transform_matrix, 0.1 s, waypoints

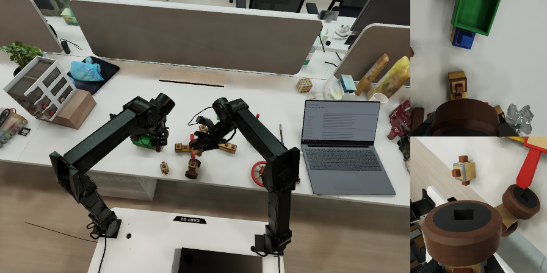R 293 1 146, -31 62 -72, 26 -68 -69, 31. L 335 151 167, 29 2 -96, 94 16 29, 51. Camera -101 -41 888, 52 3 -85, 9 -100 2
right matrix: 0.915 0.257 -0.311 0.293 0.400 -0.677 0.618 0.001 -0.052 -0.690 -0.722 0.146; gripper: 0.031
left matrix: -0.160 0.942 0.295 0.335 0.987 0.162 0.017 0.151 -0.031 0.294 -0.955 0.167; gripper: 0.051

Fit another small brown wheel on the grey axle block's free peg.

right matrix: 0.914 0.257 -0.315 0.293 0.403 -0.674 0.620 0.002 -0.053 -0.693 -0.719 0.145; gripper: 0.000
left matrix: 0.022 0.837 0.547 0.278 0.983 -0.116 0.139 0.158 0.180 0.535 -0.826 0.193; gripper: 0.010
